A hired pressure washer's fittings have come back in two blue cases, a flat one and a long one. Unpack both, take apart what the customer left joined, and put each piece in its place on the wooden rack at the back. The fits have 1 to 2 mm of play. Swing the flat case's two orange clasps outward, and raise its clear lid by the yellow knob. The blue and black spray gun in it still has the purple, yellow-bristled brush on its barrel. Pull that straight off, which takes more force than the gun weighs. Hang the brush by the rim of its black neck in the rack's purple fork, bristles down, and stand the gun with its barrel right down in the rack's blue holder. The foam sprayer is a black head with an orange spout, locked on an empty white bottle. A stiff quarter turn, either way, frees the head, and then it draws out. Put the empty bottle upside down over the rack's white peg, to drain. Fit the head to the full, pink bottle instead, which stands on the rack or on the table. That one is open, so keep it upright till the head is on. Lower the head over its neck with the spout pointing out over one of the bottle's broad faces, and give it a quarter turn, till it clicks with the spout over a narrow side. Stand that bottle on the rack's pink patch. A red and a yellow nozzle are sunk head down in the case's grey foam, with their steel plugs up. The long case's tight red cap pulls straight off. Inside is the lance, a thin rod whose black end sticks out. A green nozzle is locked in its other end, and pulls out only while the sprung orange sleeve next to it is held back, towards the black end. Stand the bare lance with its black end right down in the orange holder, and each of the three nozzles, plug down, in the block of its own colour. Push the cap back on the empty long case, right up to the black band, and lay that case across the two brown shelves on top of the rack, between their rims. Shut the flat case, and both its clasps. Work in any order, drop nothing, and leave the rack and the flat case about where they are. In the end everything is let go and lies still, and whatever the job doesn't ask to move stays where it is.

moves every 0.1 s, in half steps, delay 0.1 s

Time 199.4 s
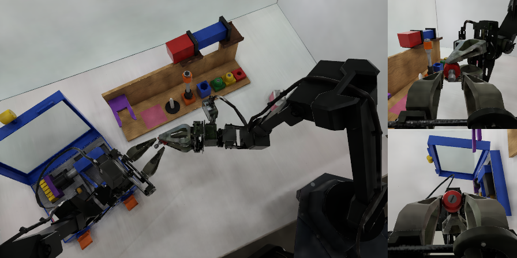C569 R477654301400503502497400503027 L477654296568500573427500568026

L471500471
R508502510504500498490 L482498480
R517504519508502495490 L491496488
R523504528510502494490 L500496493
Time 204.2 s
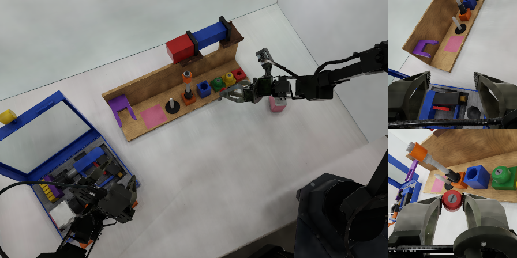C569 R520665342412543522453433442027 L453658281520550584428449547067

R526502534516498489490 L486510485490494513500
R519500527511500493490 L493510489493498508500
R518500529511498493490 L491510488493498508500
R519502530512498491490 L485508486491496511500
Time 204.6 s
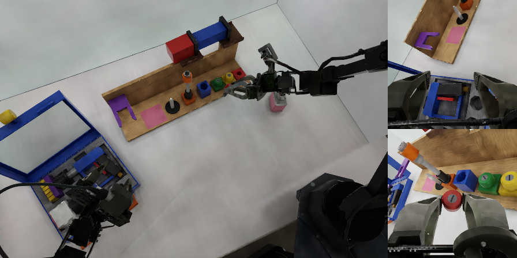C569 R524666346414546523451441436027 L450659279513555583431445547067

R523504535514496488490 L480510483489494514500
R525506536514496488490 L480510483489494514500
R521506531513498489490 L483512485489494510500
R519508530513498489490 L482512483488494512500
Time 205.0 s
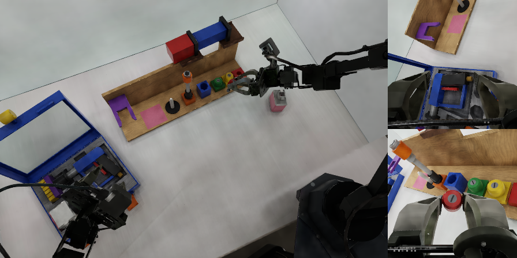C569 R527667350417550524449450430027 L446660277506559580435442548067

R520510533514496488490 L479512480487496513500
R523512535515496486490 L476512481485494514500
R523514535515494486490 L475514480483494513500
R517512526508498491490 L483510485489496507500
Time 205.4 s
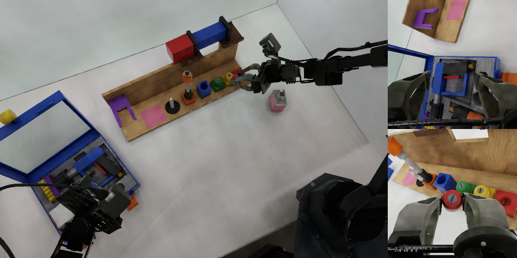C569 R530668355420553526449461423027 L442661274498565576439440551067

R515512525508498491490 L483510490490496508500
R514514527511496490490 L478510489488494509500
R517516531512494488490 L473510486484494511500
R519514535513494487490 L469506489484494511500
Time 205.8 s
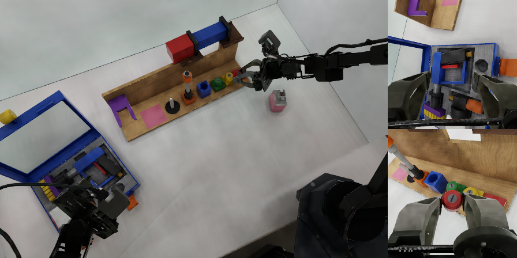C569 R532669359422557527451471418027 L438663271492572569441440555067

R516512528509496489490 L477502496490494508500
R512512526508496491490 L475504495490494506500
R511514525511494490490 L472504493487494506500
R512514531513494489490 L467506489483494509500
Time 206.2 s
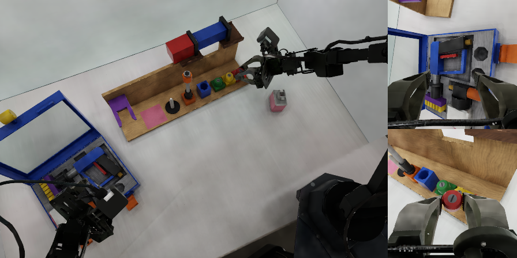C569 R534670362425560527453479415027 L435664269487576564443442558067

R513514533513494487490 L464506490483492509500
R510512527509498489490 L471504494489494507500
R507512527511496490490 L473504495488494504500
R504514528511494490490 L469506493485492502500
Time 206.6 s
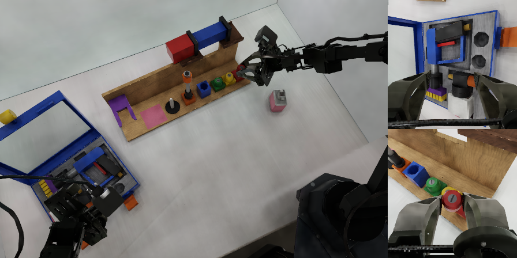C569 R535672366428563528455489411027 L431665266482581556445444562067

R504514528512492488490 L467510489482492503500
R502512532512492488490 L465512488480494502500
R498512522508494491490 L472510493486494501500
R497508512505498496490 L475512492485494498500
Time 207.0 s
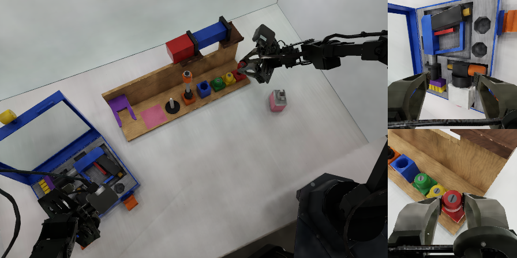C569 R536673370431566529460498408027 L426666264478586547445449567067

R498504508 L473514491481492496500
R497504505 L469514489479492497500
R497502505 L469514489479492497500
R497502505 L471514490480494495500
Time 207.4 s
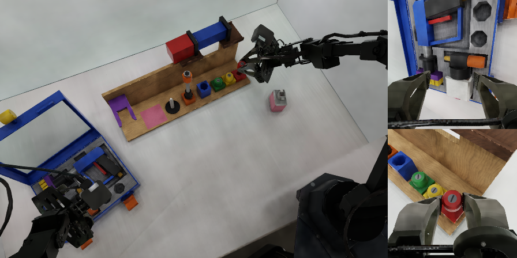C569 R536674371431566530461501408027 L422668261478590537443457570067

R495502504 L473514491481494493500
R498502503 L475514492482494491500
L478512494484496492500
L480512495485496494500
